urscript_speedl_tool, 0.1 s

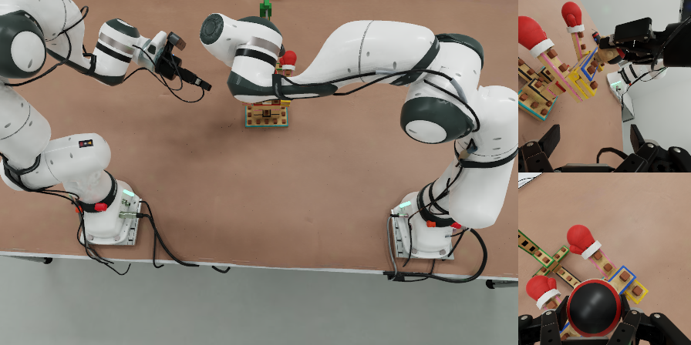R 22 888 663, 38 87 30, 63 -1 -78, 66. L -164 917 639, 88 30 -38, 5 -84 -54, 89. Camera 1138, -1 93 36, 100 1 0

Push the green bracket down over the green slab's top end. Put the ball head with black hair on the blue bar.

speedl(in_tool([-0.017, 0.001, 0.036, 0.00, 0.00, 0.00]), a=5) # right
rq_move(181) # right
speedl(in_tool([0.000, 0.000, 0.000, 0.00, 0.00, 0.00]), a=5) # left
rq_move(1) # left
